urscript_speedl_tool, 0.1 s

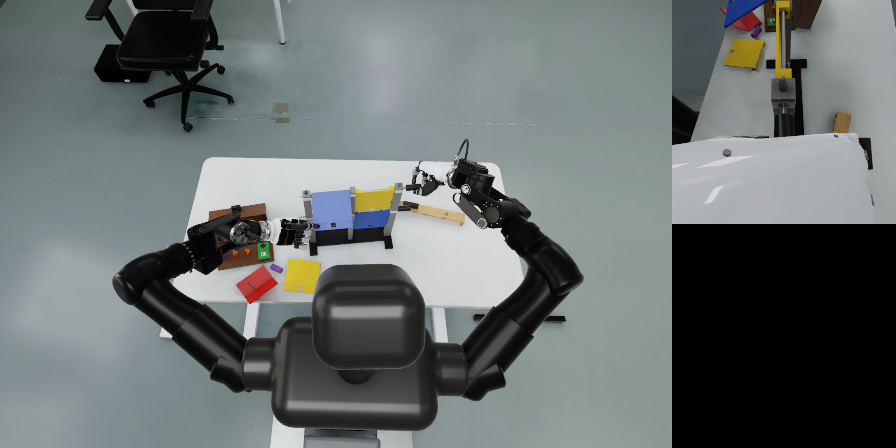R 223 892 593, -65 75 -7, -9 1 100, 17, tips -54 118 196, -56 173 188, -64 128 153, -84 130 144, -104 131 134. L -52 927 486, 97 -8 24, -6 86 51, 2, tips 38 135 189, 46 172 196, 56 130 159, 76 134 150, 96 137 141. Camera 1190, -1 88 47, 100 1 0

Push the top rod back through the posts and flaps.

speedl(in_tool([0.013, 0.000, 0.012, 0.00, 0.00, 0.00]), a=5) # right
rq_move(255) # right
set_thumb([0.000, 0.000, 0.000]) # right
set_index([0.000, 0.000, 0.000]) # right
set_middle([0.000, 0.000, 0.000]) # right
set_ring([0.000, 0.000, 0.000]) # right
set_little([0.000, 0.000, 0.000]) # right
speedl(in_tool([0.000, 0.000, 0.000, 0.00, 0.00, 0.00]), a=5) # left
rq_move(255) # left
set_thumb([0.000, 0.000, 0.000]) # left
set_index([0.000, 0.000, 0.000]) # left
set_middle([0.000, 0.000, 0.000]) # left
set_ring([0.000, 0.000, 0.000]) # left
set_little([0.000, 0.000, 0.000]) # left
